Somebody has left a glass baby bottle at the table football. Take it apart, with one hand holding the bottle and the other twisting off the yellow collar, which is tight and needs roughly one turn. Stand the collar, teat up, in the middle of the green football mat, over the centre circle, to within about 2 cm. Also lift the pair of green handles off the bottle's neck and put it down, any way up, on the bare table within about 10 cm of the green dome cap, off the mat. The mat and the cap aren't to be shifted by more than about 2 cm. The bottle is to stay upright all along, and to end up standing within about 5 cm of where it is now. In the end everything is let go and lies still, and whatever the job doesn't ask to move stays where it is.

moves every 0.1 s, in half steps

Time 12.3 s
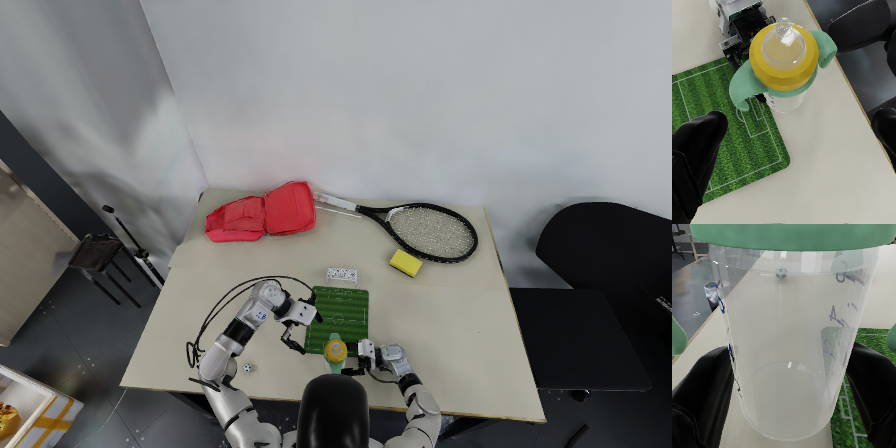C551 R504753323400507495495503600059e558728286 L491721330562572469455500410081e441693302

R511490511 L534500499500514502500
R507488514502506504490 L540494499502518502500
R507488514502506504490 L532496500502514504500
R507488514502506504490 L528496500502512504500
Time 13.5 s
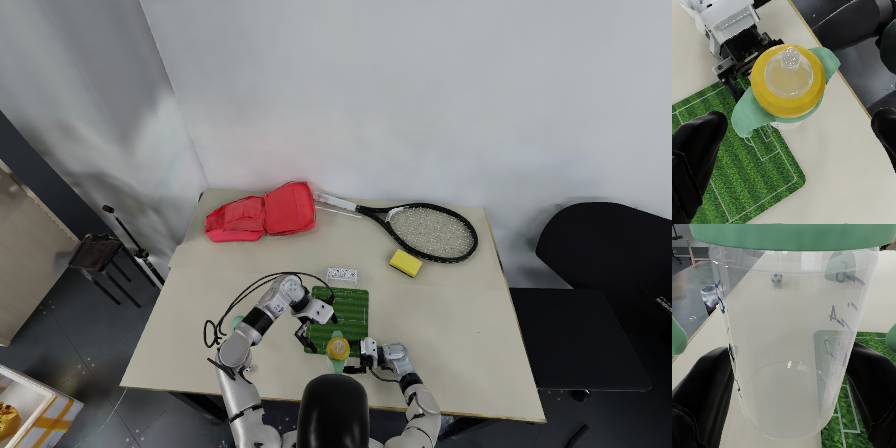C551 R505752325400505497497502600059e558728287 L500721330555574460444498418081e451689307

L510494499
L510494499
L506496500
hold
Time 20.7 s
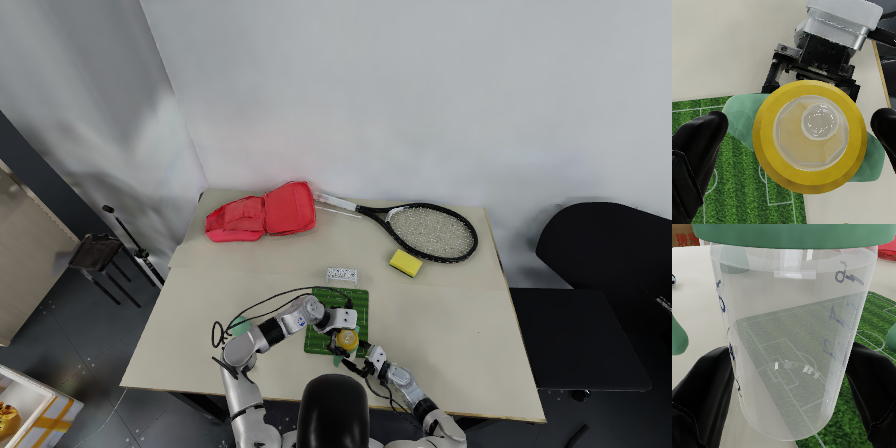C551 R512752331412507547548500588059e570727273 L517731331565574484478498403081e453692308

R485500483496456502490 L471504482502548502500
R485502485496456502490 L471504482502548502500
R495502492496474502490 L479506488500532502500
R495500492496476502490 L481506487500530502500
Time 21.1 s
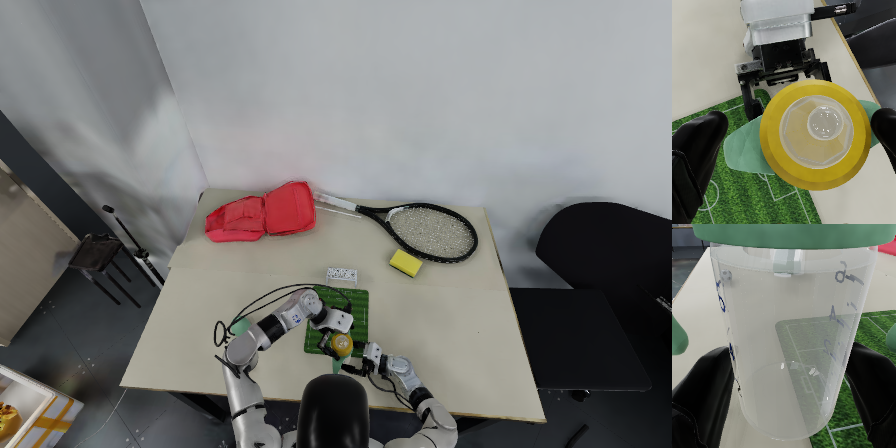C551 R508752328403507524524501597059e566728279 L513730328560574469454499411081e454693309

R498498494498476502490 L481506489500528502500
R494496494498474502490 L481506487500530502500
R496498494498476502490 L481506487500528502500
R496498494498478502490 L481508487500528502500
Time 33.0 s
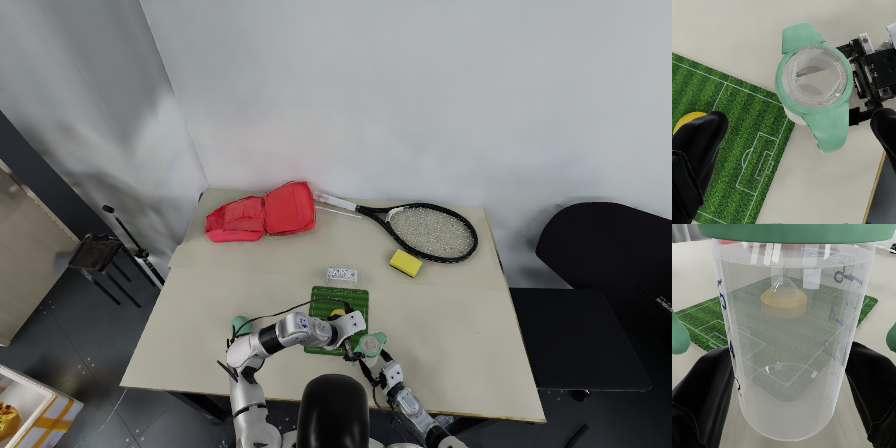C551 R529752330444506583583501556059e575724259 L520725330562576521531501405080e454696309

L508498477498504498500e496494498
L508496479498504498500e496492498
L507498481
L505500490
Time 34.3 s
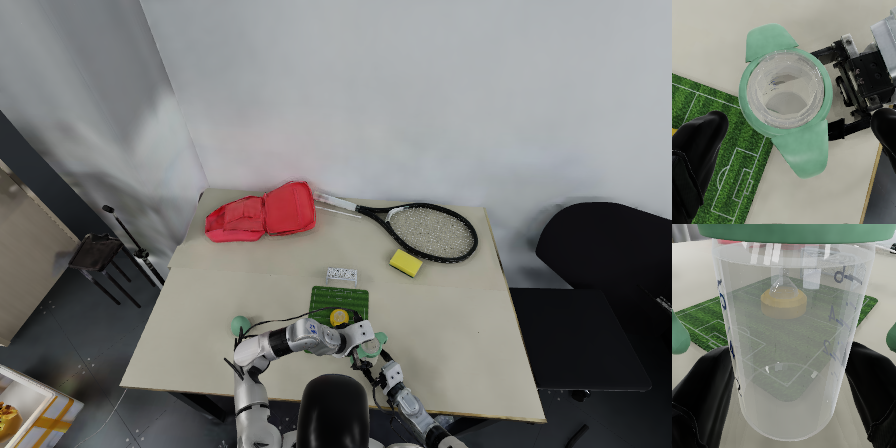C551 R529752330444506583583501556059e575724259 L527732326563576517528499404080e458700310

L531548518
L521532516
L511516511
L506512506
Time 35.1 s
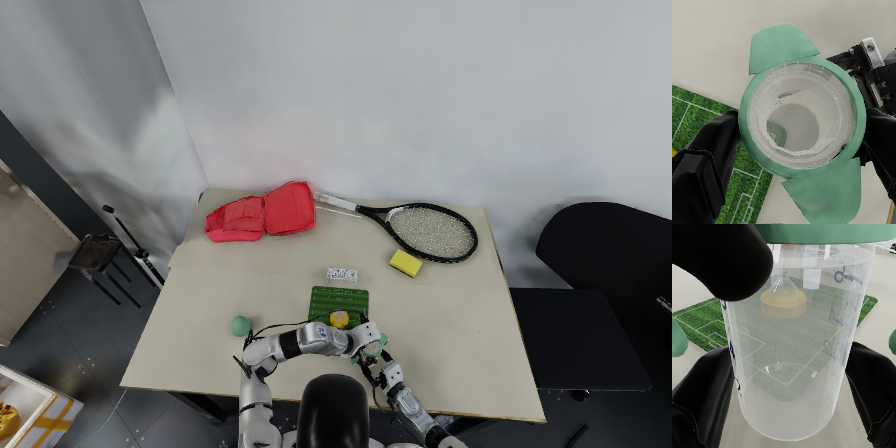C551 R529752330444506583583501556059e575724259 L531738328563575518528499404062e462703310

L500500500500500500460
L500500500500500500460
L500478500
L500456500
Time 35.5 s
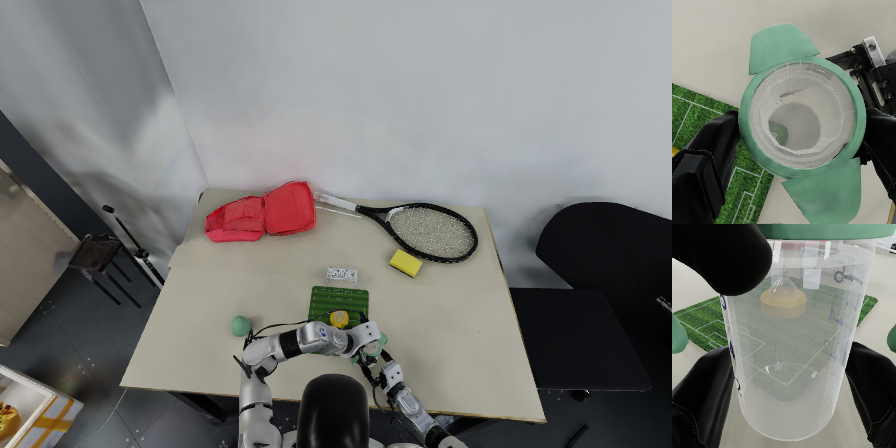C551 R529752330444506583583501556059e575724259 L531737329563576519528500404062e462702310

L500426500
L500410500
L500396498
L500392498
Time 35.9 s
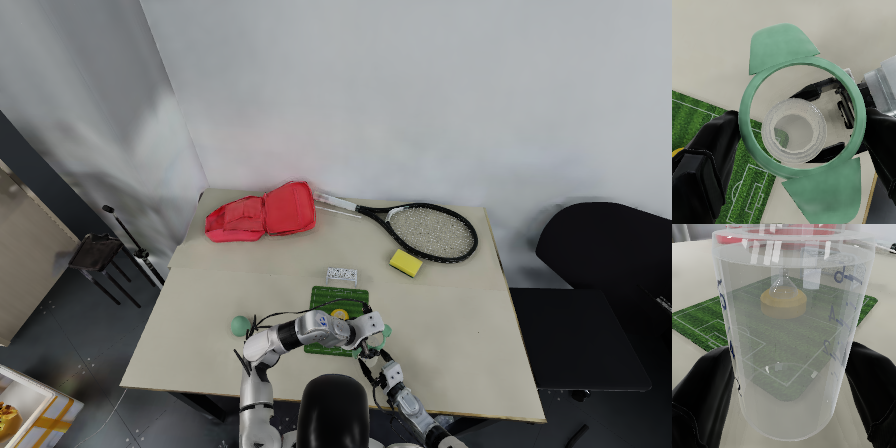C551 R529752330444506583583501556059e575724259 L531721329563575520528502404062e464693311

L498428498
L496470496
L498496496
L500496498
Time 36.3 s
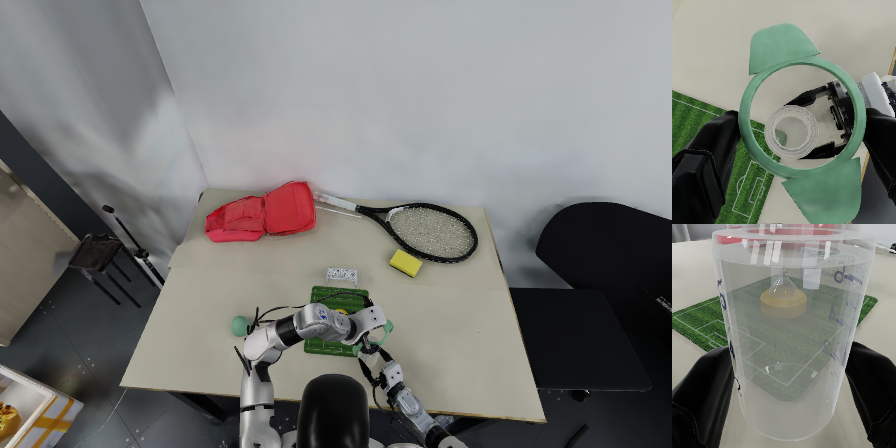C551 R529752330444506583583501556059e575724259 L531715329563576519528501404062e465688311

L500496500
L500496500
L500496502
hold
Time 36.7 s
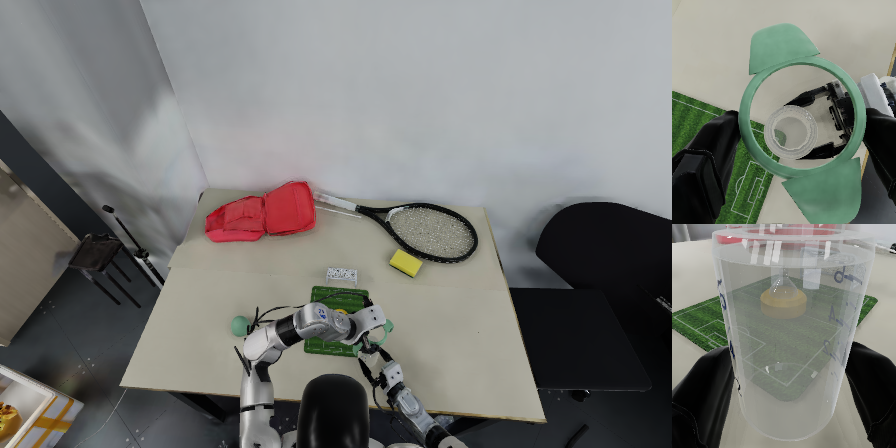C551 R529752330444506583583501556059e575724259 L531714329563575518528500404062e465688311

hold
hold
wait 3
L470500504500492496490
L440500506497486492490
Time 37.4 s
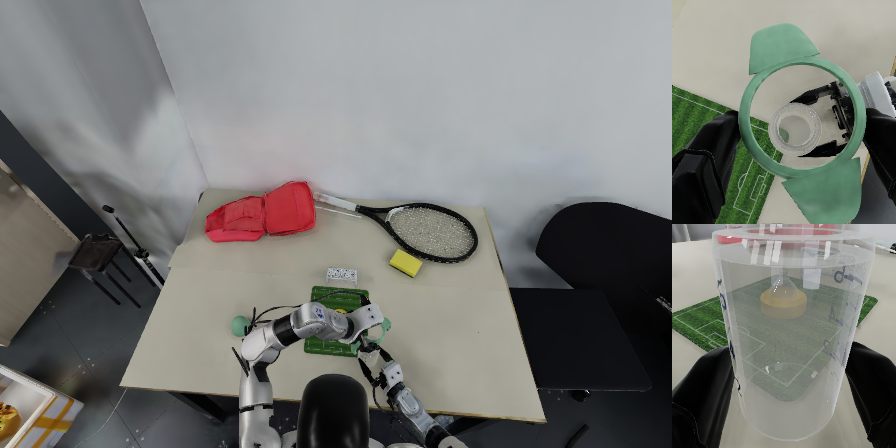C551 R529752330444506583583501556059e575724259 L527714330563575521532499405062e462688310

L422502504497482490490
L450498498497490492490
L454496497497490492490
L444498500497488490490
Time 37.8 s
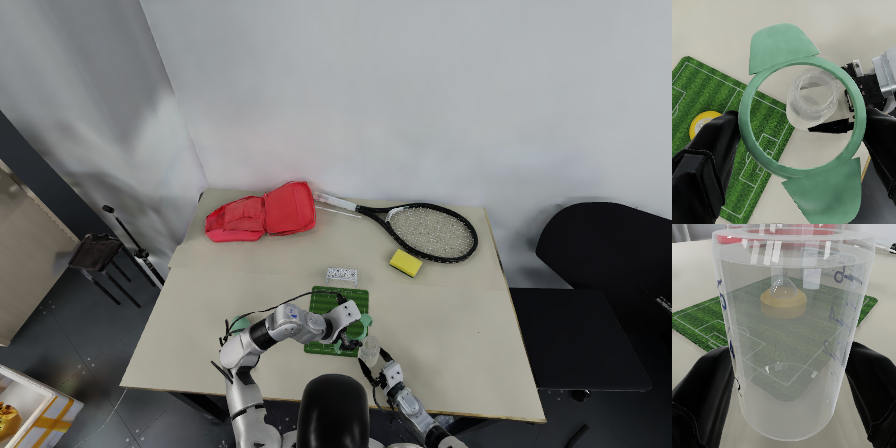C551 R529752330444506583583501556059e575724259 L518714331564572525539497408062e452691308

L422500506497482488490e421504458
L452498498497490492490e445498468
R482500503 L458500495497492492490
R462500507500498500490 L446506498493488490490
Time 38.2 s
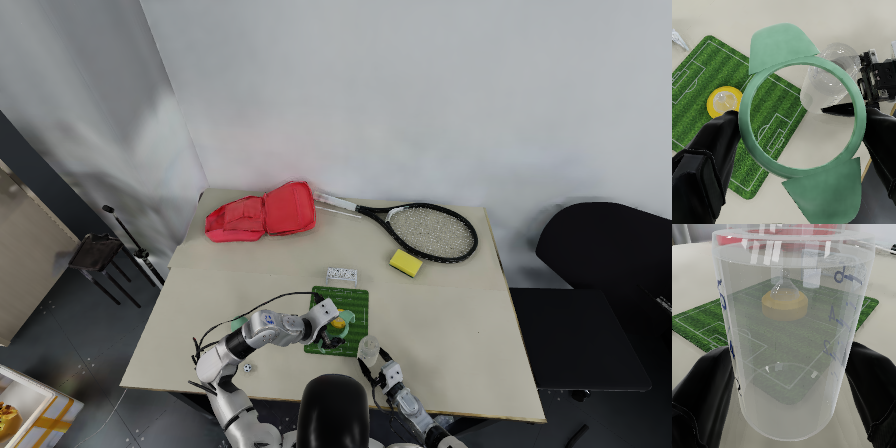C551 R528751330444505583583502556059e575725260 L504714333565570531549493413062e440691301

R449502510498496498490 L426504505495482488490
R460506503498494498490 L452498504499488492490
R462506503498494498490 L452498506501488492490
R456506505500494498490 L442502506499486490490
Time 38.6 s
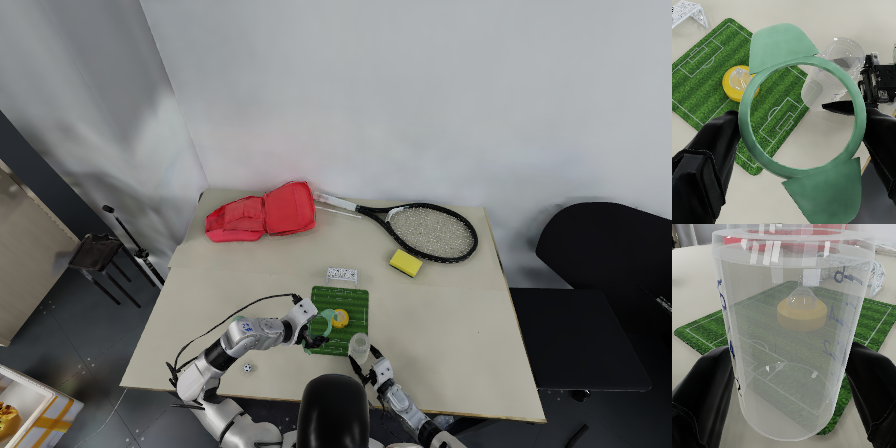C551 R521751332442506582582502558059e573727262 L493714333565567536557488418062e432692293

R446504508500494498490 L421508512497480490490
R462504503 L452500508499490490490
R460506503498494496490 L451502510501486490490
R452504506498494498490 L441506510499482488490
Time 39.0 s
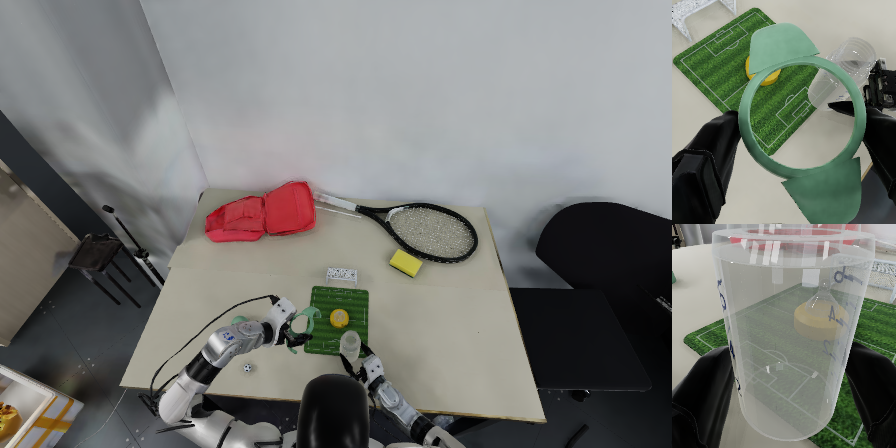C551 R514751333441506580581502559059e570730265 L482716335564564541565483425062e427690283

R442502506500492498490 L427512511499478488490
R438502507500492498490 L433504513501476484490
R436504509500492496490 L433508515501474482490
R444506506500494496490 L447498518505476482490
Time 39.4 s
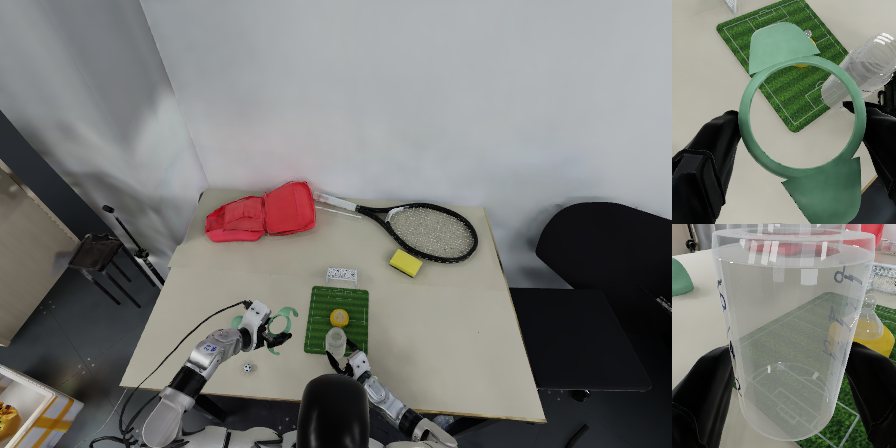C551 R504751335437505578578502563059e565733270 L468719336560562550575478437062e426681272

R444506506500494496490 L445504518503474480490
R442508508500494496490 L435520515499470480490
R446506508500494498490 L431528511495470484490
R444506506500492498490 L426534507493468484490
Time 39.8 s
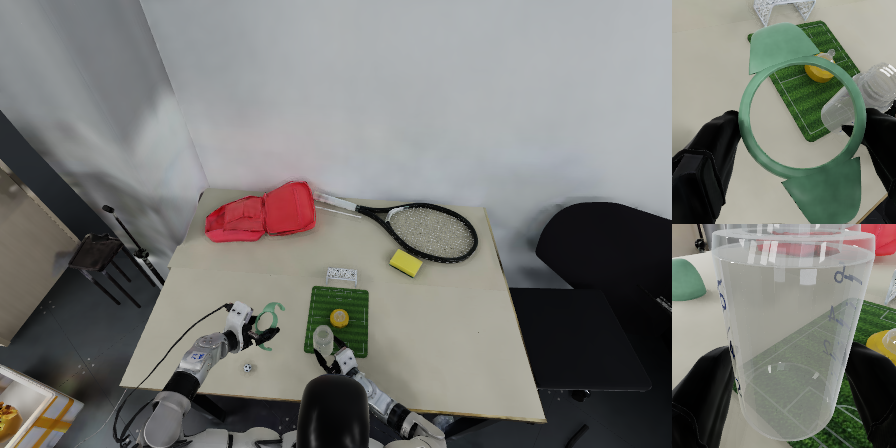C551 R496751336436506576577502564059e560735273 L460720339559555559579472446062e427677269

R440504506500492496490 L420536508493466484490
R444504506500492496490 L424544504487470487490
R442504506500492496490 L415562496481466487490
R436502507502492498490 L414558498483464485490
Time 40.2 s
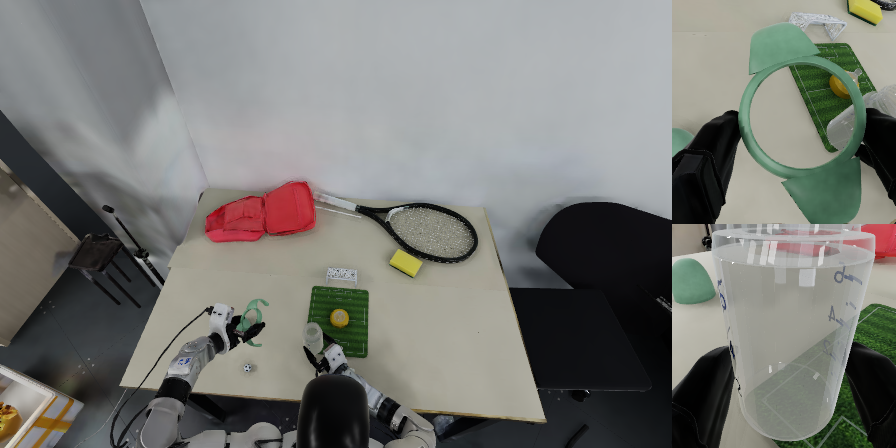C551 R487752339434507575575502566059e554736277 L448721342553548570585464460062e425681268

R444504508502494496490 L421558496483468485490
R440502504502492498490 L415580486475466486490
R438502507502492496490 L413578486477466486490
R442502506502492496490 L421574486479468488490
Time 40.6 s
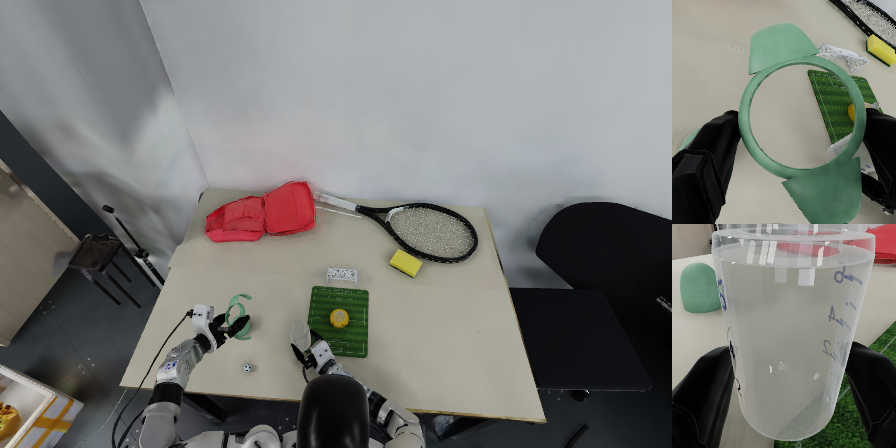C551 R478752341432507573573502568059e547737281 L436723345545542579586456475062e424686267

R440502504502490496490 L414588470469464492490
R460502501502494496490 L444570470474476496490
R474500498 L470540480484488499490
R486496495 L493518490492498501490
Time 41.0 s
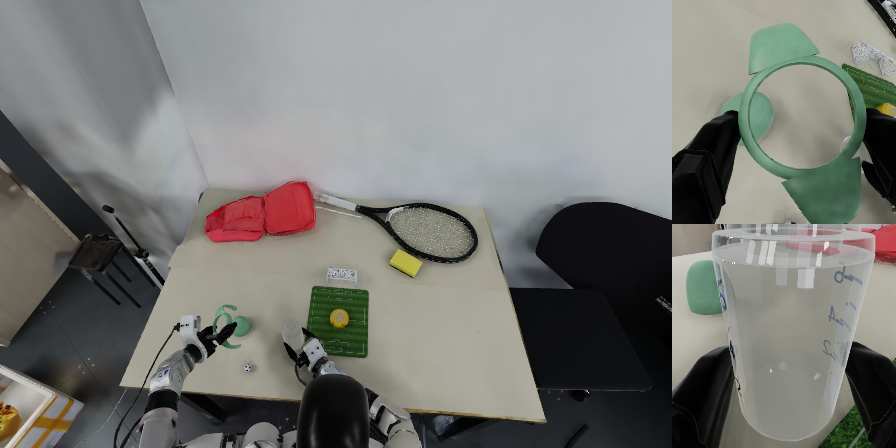C551 R473753342431508572572501570059e542737283 L428731342537548579587451490062e424689266

R485494493 L496510496
R485492493 L498510496
R483490493502494502490 L498510496
R488492495 L500508496
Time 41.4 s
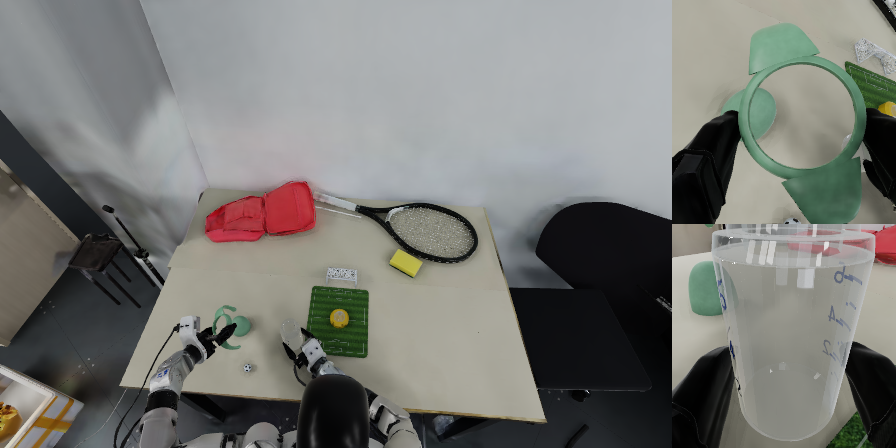C551 R472752342430508571571501570059e542736283 L428732341536550579587451491062e424689266

R492496497 L500504498
hold
hold
hold
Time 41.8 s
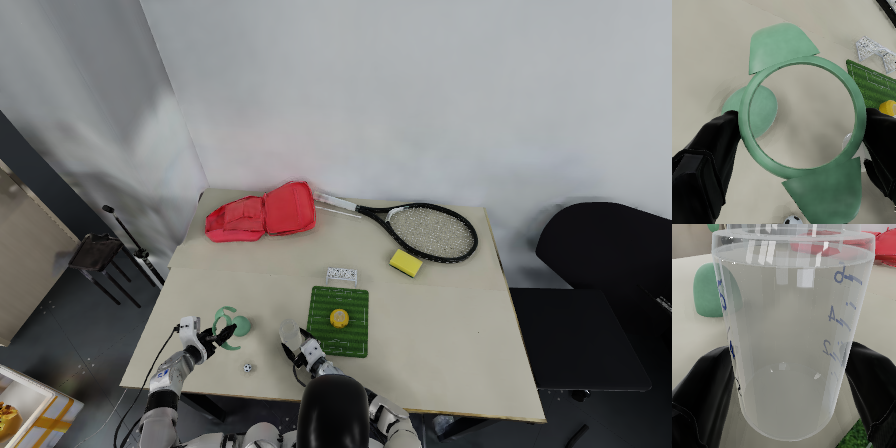C551 R471752341429508570571501571059e541736283 L427732341536550579587451491062e424689266

hold
R490502503 L476506496498486500490
R490502503 L476506496498486500490
R492502501 L482504497498490500490
L496496502
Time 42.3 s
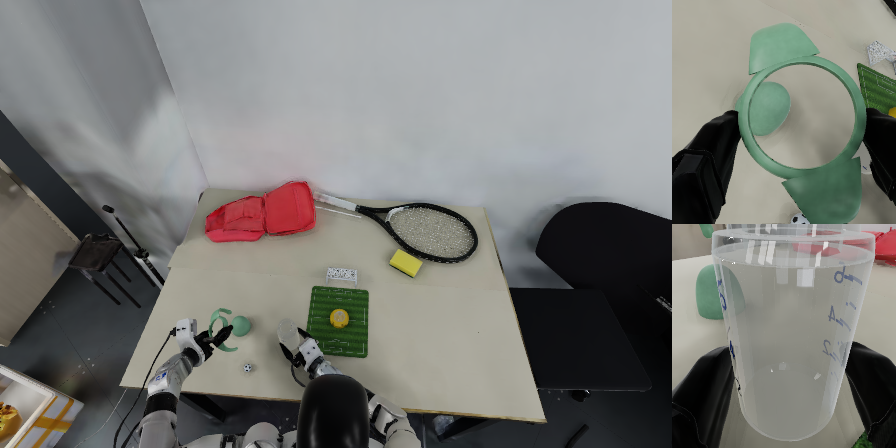C551 R470752342429507570570501571059e540736284 L425734340532551580587451497062e424689265

L498496502
L500496502
hold
hold
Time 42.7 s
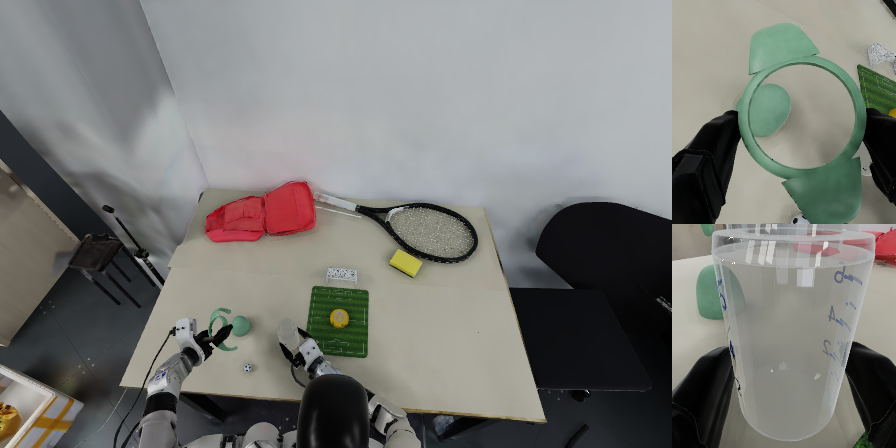C551 R470752342429507570570501571059e540736284 L424733340531551580587451497062e424689265

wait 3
Le500500500
L498498502e500498502
L494494502500500504490e500496502
L490492503500500506490e500492504
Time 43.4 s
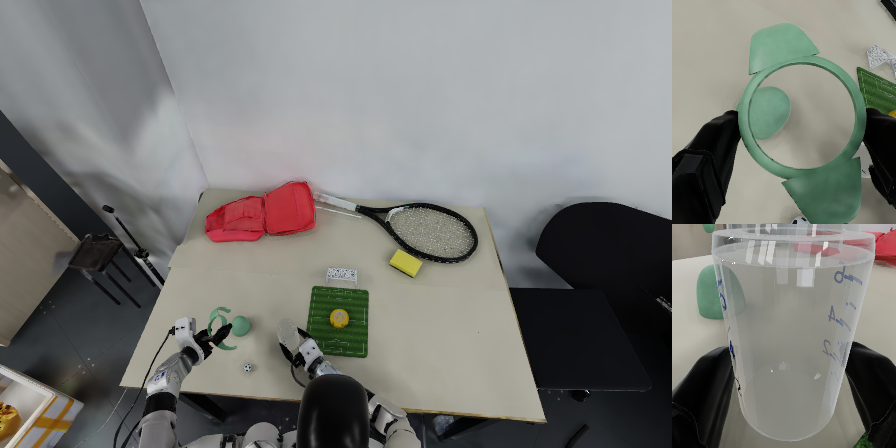C551 R470752341429507570570501571059e540736284 L424733341531551580587452497062e424689265

L488488505501502510490e500490506
L489480511503502512490e501488508
L487478513501502514490e503486510
L489478513501504514490e503486512
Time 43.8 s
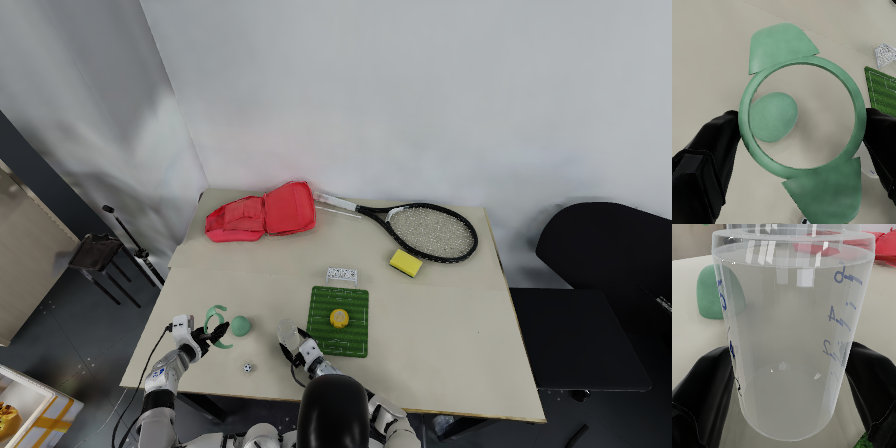C551 R470752341429507570570501571059e540736284 L422730342528553580590457497062e424687266

L489476517501504514490e503486514
L493474521503506514490e503486516
L498474522503506514490e503488518
L502476522503508514490e503490518
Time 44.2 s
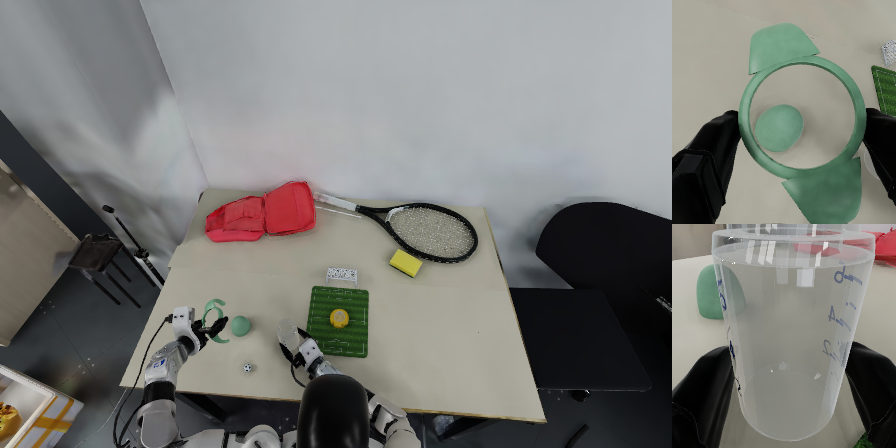C551 R470752341429507570570501571059e540736284 L421727344527556579593464494062e424685268

L504476524503508512490e503492520
L508482525501508510490e504494524
L510488525501508508490e504496524
L514496523500508506490e504502524
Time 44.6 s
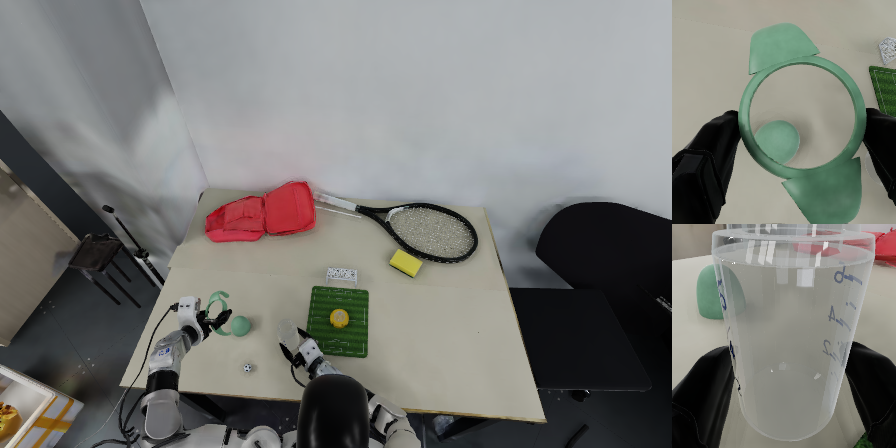C551 R470752341429507570570501571059e540736284 L424724349528557577595470487062e425684273

L516502523500508504490e502506522
L518502523502508500490e502512522
L520496527504508498490e499518520
L522490528508506493490e499524516
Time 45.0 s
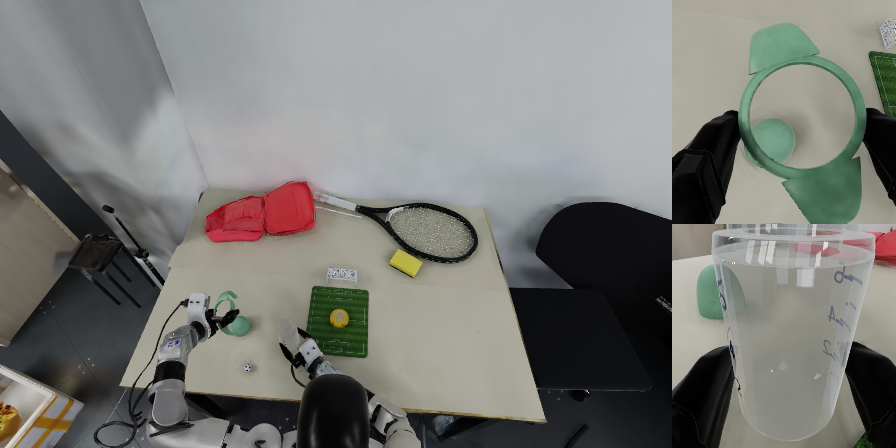C551 R470752341429507570570501571059e540736284 L428730352532561572594470483062e426685278

L518492525507504491490e497526512
L518482527511502489490e497526508
L510482523511500489490e496526504
L501488518509496487490e496526502
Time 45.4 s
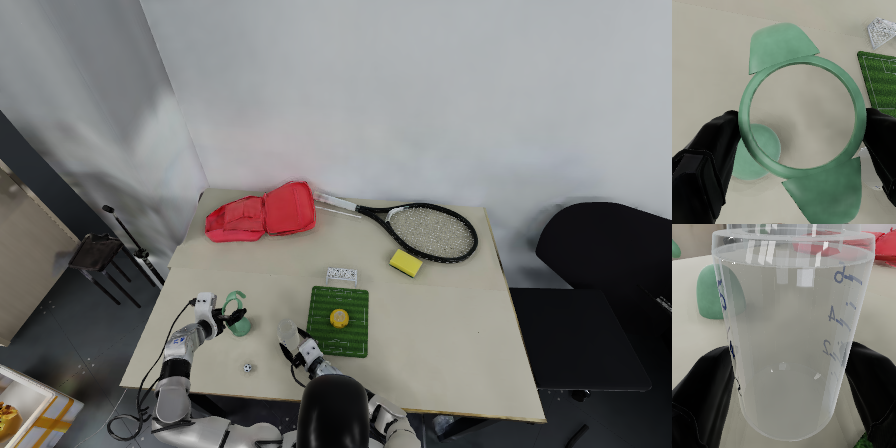C551 R470752341429507570570501571059e540736284 L432733354538559571591463482062e425691280

L495494512509494487490e496528498
L488498505507490485490e496526494
L482502499505488486490e495526490
L474500498505486486490e495524488
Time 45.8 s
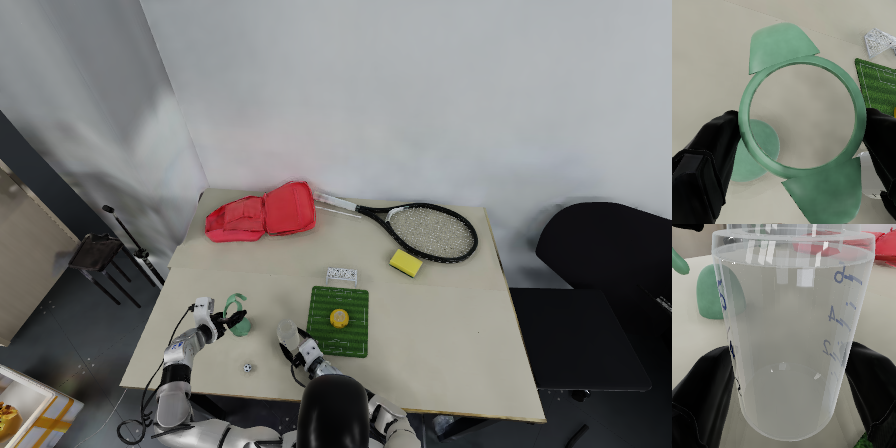C551 R470752341429507570570501571059e540736284 L431737354540554574588453487062e425697279

L466496497507484487490e495522486
L461500491505484490490e495520484
L459502487503484490490e495518482
L457498487503482492490e497514482
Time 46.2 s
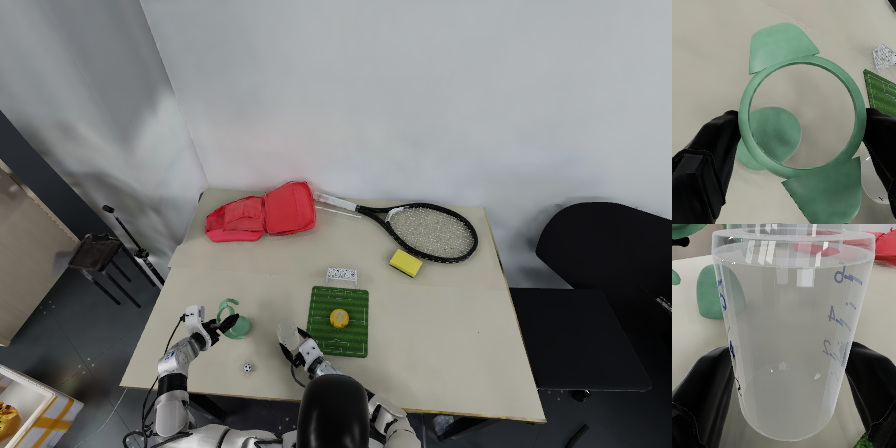C551 R470752341429507570570501571059e540736284 L425741351536551578584446496062e424701276

L455496483503482492490e495512480
L456496481504484494490e496510478
L457494483504484496490e497506480
L463496483504486498490e497504482
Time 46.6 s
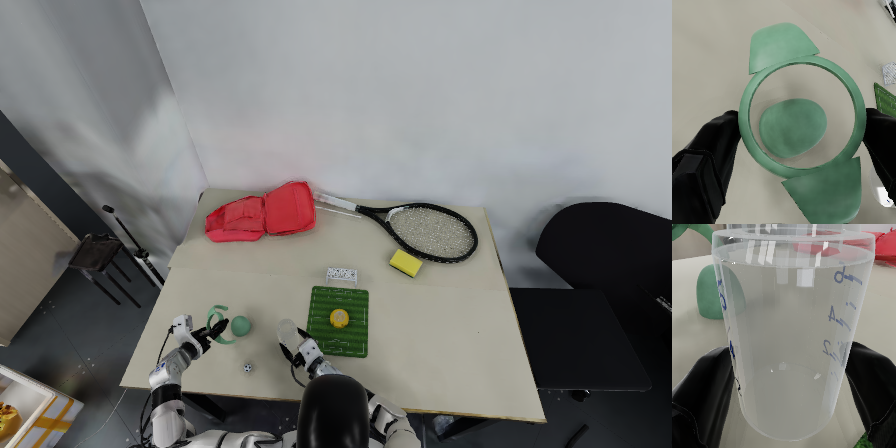C551 R470752341429507570570501571059e540736284 L418743347531550581581442505062e423704272

L467496484502488498490e497502484
L471492488504490498490e497502488
L477492492502492500490e497500492
L485494493e498496494
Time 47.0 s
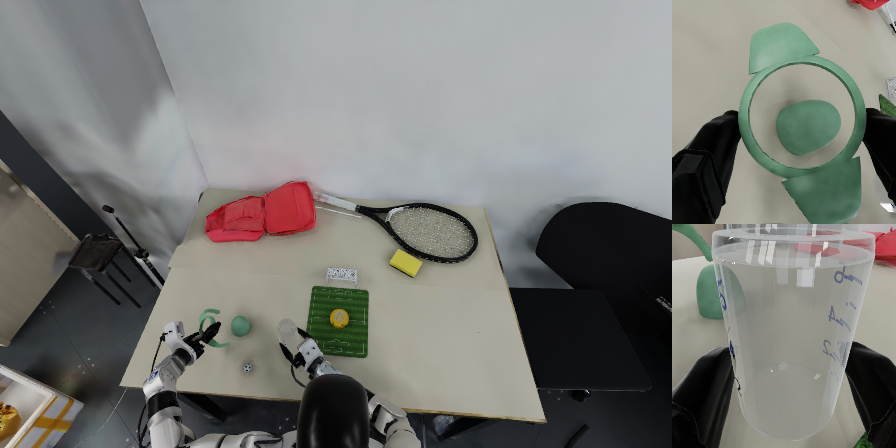C551 R470752341429507570570501571059e540736284 L413743345526548584579440510062e423705270

L492494497e500496498
L496496498
L496496498
L498498498
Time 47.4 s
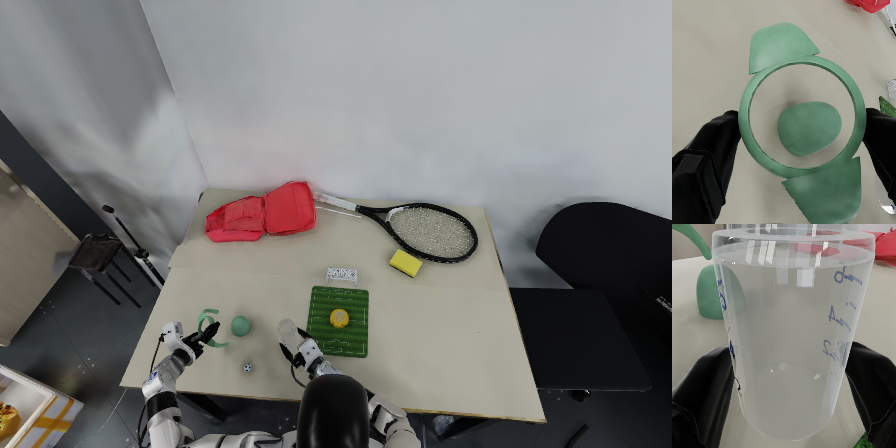C551 R470752341429507570570501571059e540736284 L413743344526548584579440510062e423705270

hold
hold
hold
hold
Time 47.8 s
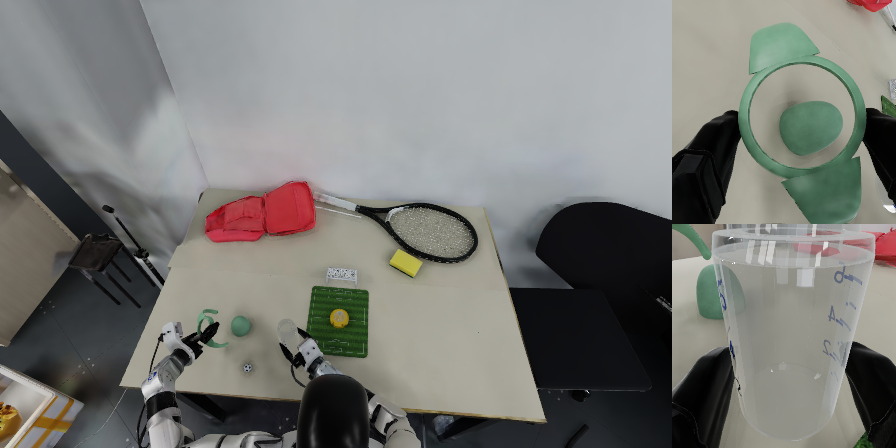C551 R470752341429507570570501571059e539736284 L413743344525548584580441510062e423705270

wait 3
R490502503 L502518500
R482504505502498500490 L502532502
R484504507 L500532504
R488500505 L500532500
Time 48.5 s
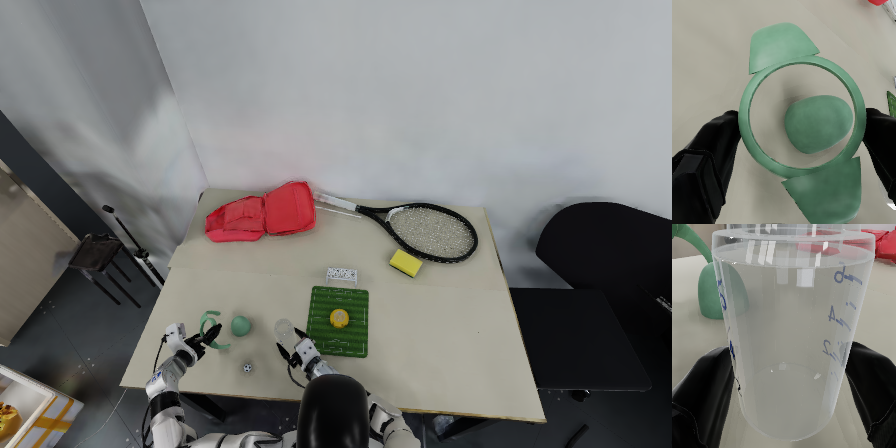C551 R467754342429508570570501571059e537736284 L413747344526549583580441510062e423708270

R492502505 L500530500
R492502505 L502524502
R494502504502498500490 L500522502
R498500504 L500516500
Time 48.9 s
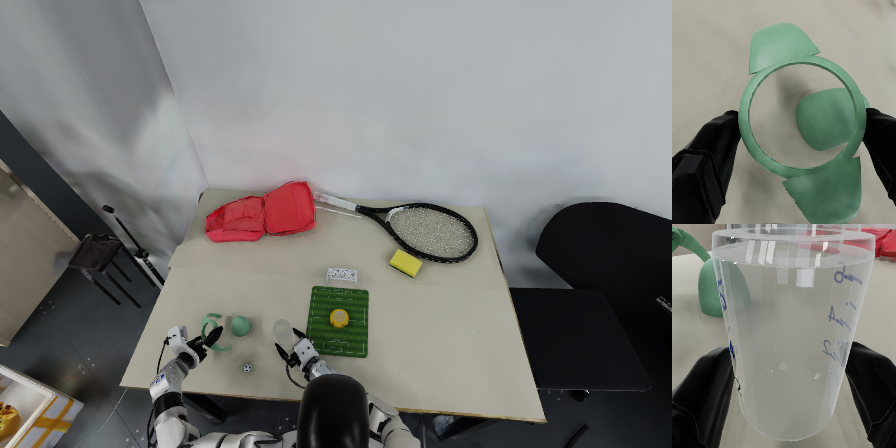C551 R466755342428508569570500572059e535736284 L413751344525549583580441510062e424710271

R498500504 L500516500
R498502504 L502516502
R498504502 L502518502
R500504502 L502514502
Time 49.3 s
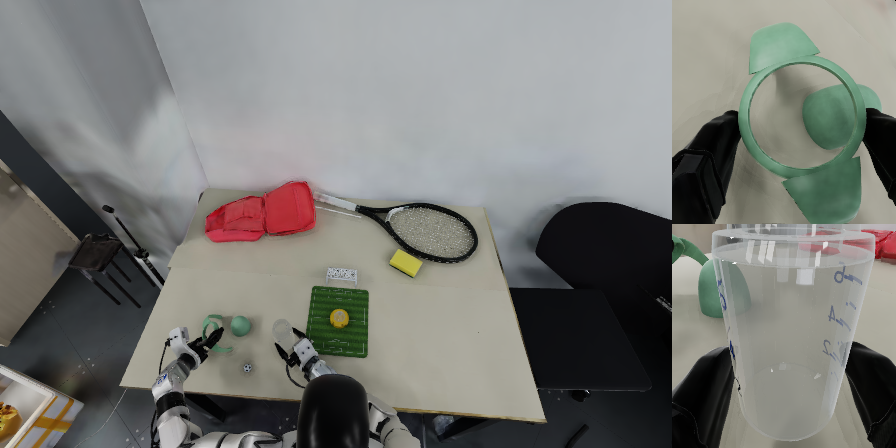C551 R466755342428507569569501572059e534736284 L413753344525549583580441510062e425711272

L500510500
L502506500
L502504502
L504502502
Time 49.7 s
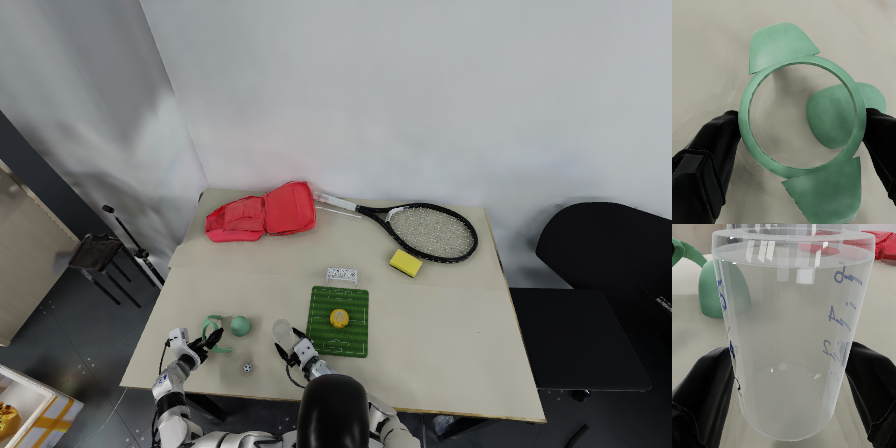C551 R466755343428506569569500572059e534736284 L413754344525549584580441510062e425712272

L504502502
hold
hold
hold
R502502500500500498524 L500500500500500500520
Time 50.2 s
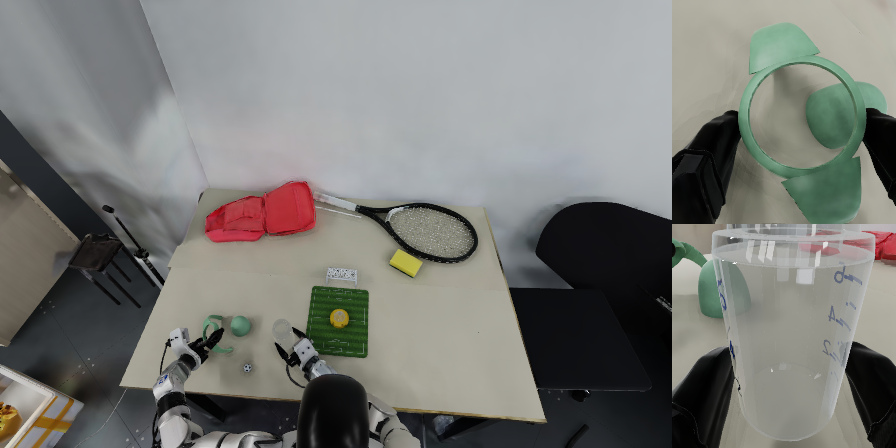C551 R466755343428506569569500572060e534736284 L413754344525549583580441510063e425712272

R502502500500500498524 L500500500500500498520
R500500500500500500520 L500500500500500498517
hold
hold
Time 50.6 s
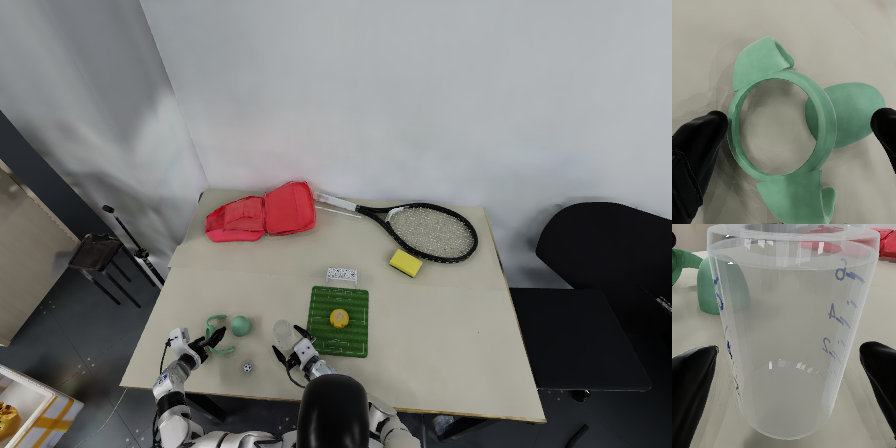C551 R466756343428507569569500572081e534736284 L413754345526549584580441510080e425712272

hold
hold
R521492480 L500472494
R541486461 L497442488
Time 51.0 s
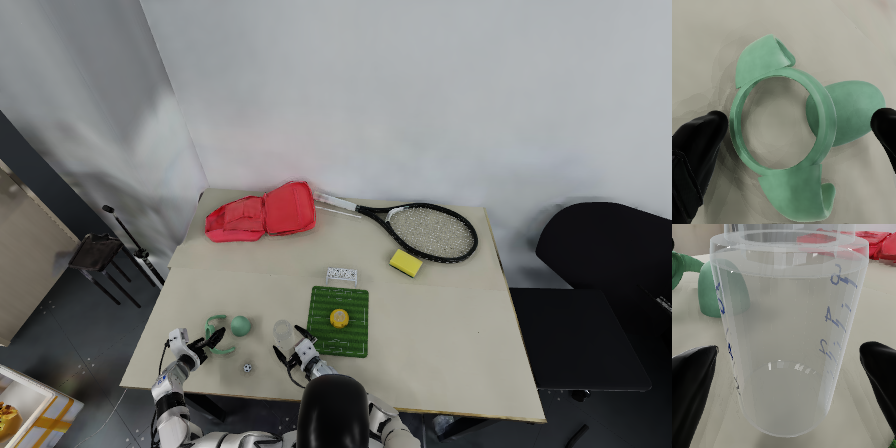C551 R469755342429506570570500571081e537736283 L413753343525550583580441511081e424710271

R544478443 L497420486
R534476441 L500416496506502498500
R527482456 L498428502508500499500
R524490466 L494444500e497490490
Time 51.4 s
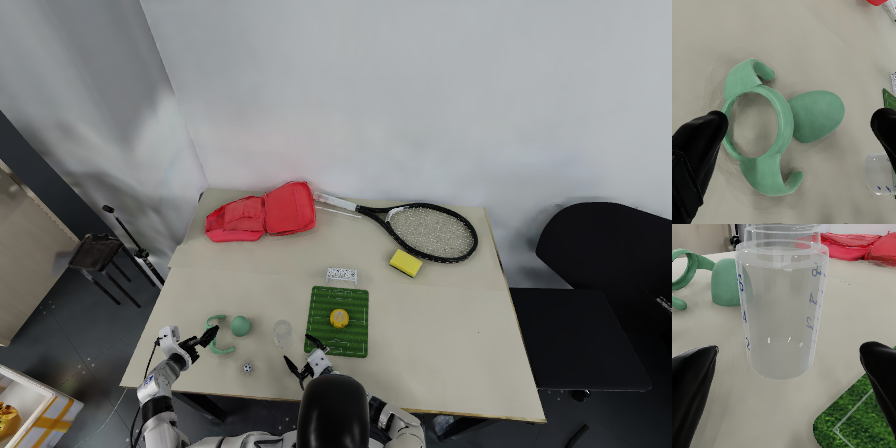C551 R476752334428506569569500572081e548737279 L412741341526550583580441511081e422703267

R516492473 L490452499e500498496
R516496477 L486460497
R515498481 L484470495
R513502485 L486474497
